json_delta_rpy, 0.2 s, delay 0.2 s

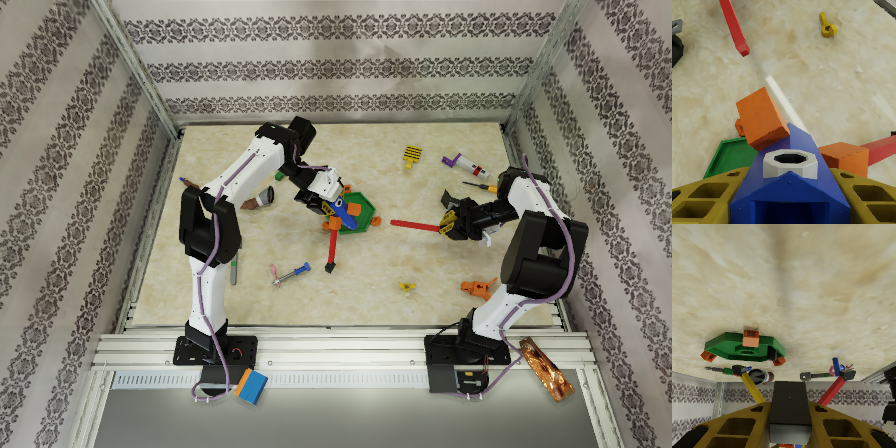R 283 -272 123, 9 71 -70, -99 16 3, 16. L 325 13 182, -26 -66 -71, -83 52 -18, 38. Camera -173 -11 966, 49 2 -87, 0 -100 -2

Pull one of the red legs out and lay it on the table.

{"right": {"position": {"x": -5.4, "y": -13.8, "z": -13.7}, "rotation": {"roll": -1.0, "pitch": -0.1, "yaw": 0.8}, "grip": 0.00}, "left": {"grip": 0.00}}
